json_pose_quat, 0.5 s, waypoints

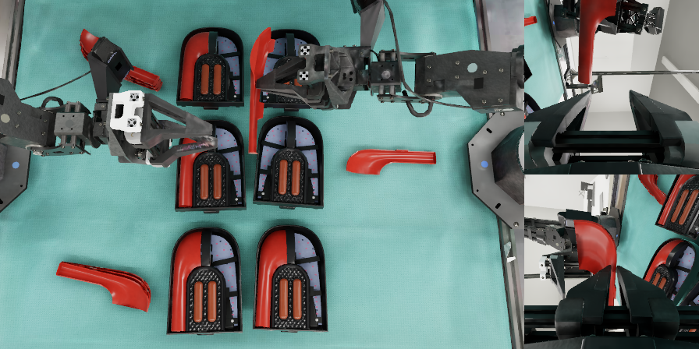R 71 -22 210, 9 95 -30, 14 -31 -94, 5. L -12 54 240, -2 -100 5, 3 5 100, 45. Camera -192 -10 791, 23 -1 -97, 1 -100 1
{"right": {"position": [0.071, -0.022, 0.210], "rotation": [0.585, -0.807, -0.029, -0.079], "gripper": 0.005}, "left": {"position": [-0.012, 0.054, 0.240], "rotation": [0.723, 0.690, 0.003, -0.015], "gripper": 0.045}}

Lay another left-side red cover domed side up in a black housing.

{"right": {"position": [0.033, -0.010, 0.213], "rotation": [0.638, -0.769, -0.016, 0.019], "gripper": 0.000}, "left": {"position": [-0.009, 0.054, 0.219], "rotation": [0.710, 0.704, -0.001, -0.007], "gripper": 0.046}}
